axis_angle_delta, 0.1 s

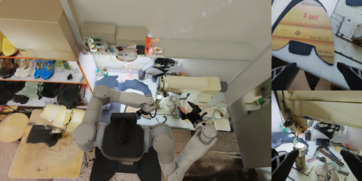R 251 -398 289, 88 39 -27, 40 -91 1, 82. L 258 -139 108, 11 3 -99, 36 -93 1, 80. Camera -174 -40 1296, 47 -2 -88, -1 -100 2

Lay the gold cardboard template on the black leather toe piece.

left position: -0.1 0.1 0.4; rotation: -0.67 0.58 0.46 0.3
